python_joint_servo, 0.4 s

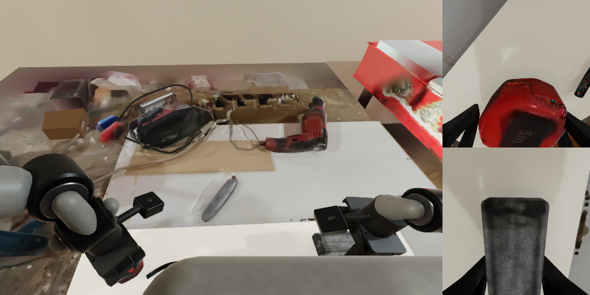R joints -91 84 -119 -135 9 27 -38, 239 -196 41, -1 18 -98, 100 6 0, 46. L joints -84 86 -112 -134 66 53 5, 210 253 39, -1 -1 -100, -67 -74 1, 69. Torso joints 535. Base. Camera 64 59 498, 70 0 -71, 0 -100 0
right.servo_j([-1.580, 1.469, -2.070, -2.359, 0.151, 0.476, -0.661])
right.gripper.move(0.046)
left.servo_j([-1.464, 1.500, -1.949, -2.332, 1.145, 0.929, 0.080])
left.gripper.move(0.069)
torso.move(0.535)
base.move(0.000, 0.000, 0.000)

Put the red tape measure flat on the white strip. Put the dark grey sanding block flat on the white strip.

right.servo_j([-1.576, 1.466, -2.073, -2.357, 0.157, 0.479, -0.657])
right.gripper.move(0.000)
left.servo_j([-1.506, 1.479, -1.977, -2.318, 1.157, 0.921, 0.081])
left.gripper.move(0.028)
